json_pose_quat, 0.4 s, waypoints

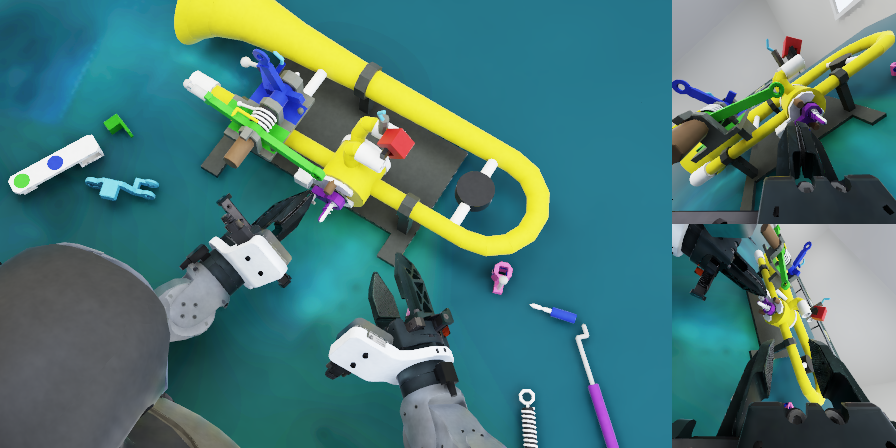R 272 -118 114, 78 61 -15, 45 -39 80, 36. L 324 -2 82, 93 -38 0, -32 -79 -52, 0. Camera 6 -175 949, 33 14 -93, 40 -92 0
{"right": {"position": [0.272, -0.118, 0.114], "rotation": [0.093, 0.525, 0.545, 0.647], "gripper": 0.036}, "left": {"position": [0.324, -0.002, 0.082], "rotation": [0.055, -0.631, 0.318, -0.706], "gripper": 0.000}}

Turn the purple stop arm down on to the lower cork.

{"right": {"rotation": [0.092, 0.525, 0.545, 0.647], "gripper": 0.037}, "left": {"position": [0.325, -0.004, 0.066], "rotation": [0.055, -0.631, 0.315, -0.707]}}
